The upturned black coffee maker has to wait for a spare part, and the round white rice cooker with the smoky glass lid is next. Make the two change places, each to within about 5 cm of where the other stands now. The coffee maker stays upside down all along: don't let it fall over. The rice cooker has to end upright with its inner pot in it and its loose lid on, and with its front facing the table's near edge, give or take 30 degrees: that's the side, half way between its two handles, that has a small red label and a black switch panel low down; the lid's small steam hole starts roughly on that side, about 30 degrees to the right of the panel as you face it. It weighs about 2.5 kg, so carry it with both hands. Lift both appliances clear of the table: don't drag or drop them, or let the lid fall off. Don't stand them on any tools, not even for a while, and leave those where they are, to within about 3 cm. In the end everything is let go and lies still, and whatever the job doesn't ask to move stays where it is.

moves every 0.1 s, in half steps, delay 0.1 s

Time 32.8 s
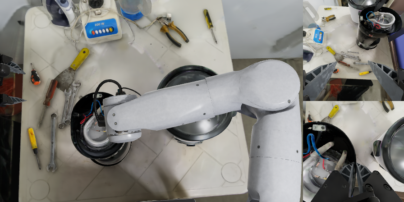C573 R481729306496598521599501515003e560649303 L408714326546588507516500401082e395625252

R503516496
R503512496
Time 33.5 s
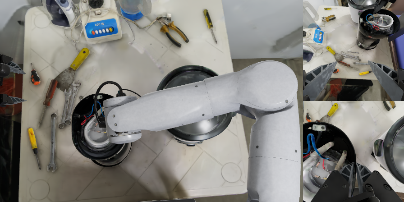C573 R481731306496598521599501515003e560650303 L408714326546588507516500401082e395625252

R503504496
hold
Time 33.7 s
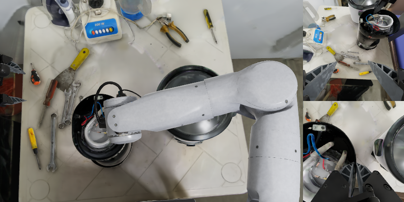C573 R482732306496598521599500515003e560651303 L408714326546588507516500401082e395625252

hold
R500500500500500500531
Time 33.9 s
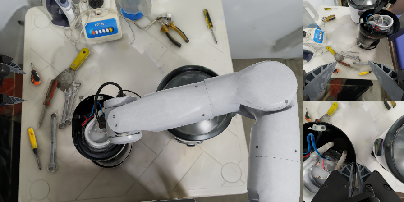C573 R482732306496598521599500515003e560651303 L408714326546588507516500401082e395625252

R500498500500500500531
R502490498500500498522
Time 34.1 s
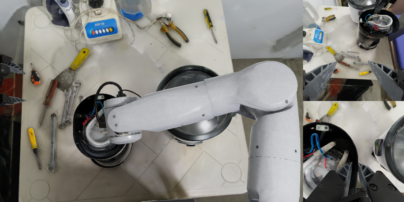C573 R481731306496598521599501515020e560651303 L408714326546588507516500401082e395625252

R502484498500500498505
R502466498
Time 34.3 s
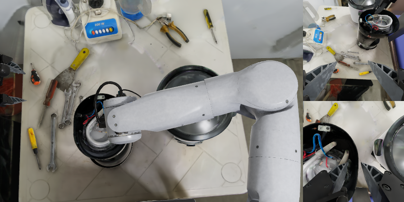C573 R481730306496598521599501515032e560650303 L408714326546588507516500401082e395625252

R502452498
R502436498
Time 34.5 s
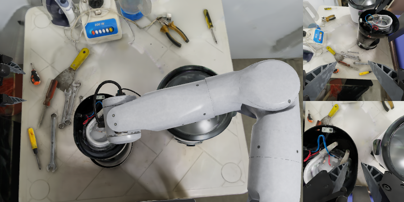C573 R481727305496598521599500515033e560648303 L408714326546588507516500401082e395625252

R503428496
R503432494e505456497
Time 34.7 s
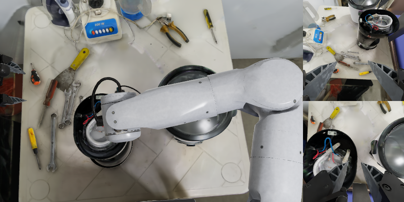C573 R482722305497598521599500514033e561646303 L408714326546588507516500401082e395625252

R501440494e503460494
R503456496
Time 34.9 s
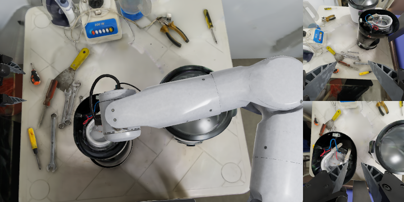C573 R482713304496598521599501515033e561641303 L408714326546588507516500401082e395625252

R503470496
R504486499
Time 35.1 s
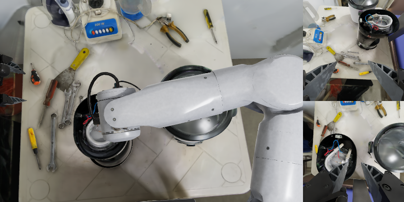C573 R482709304496598521599501515033e561639302 L408714326546588507516500401082e395625252

R502496500
hold
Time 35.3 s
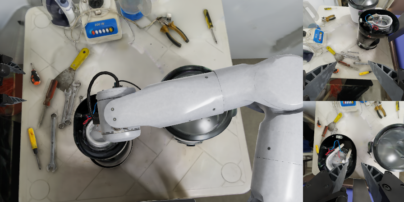C573 R482708304496598521599501515033e562638302 L408714326546588507516500401082e395625252

hold
hold
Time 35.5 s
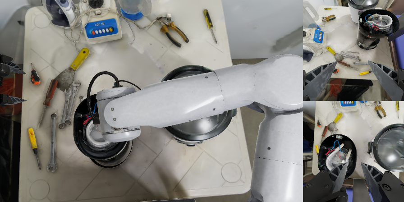C573 R482708304496598521599501515033e562638302 L408714326546588507516500401082e395625252

hold
hold
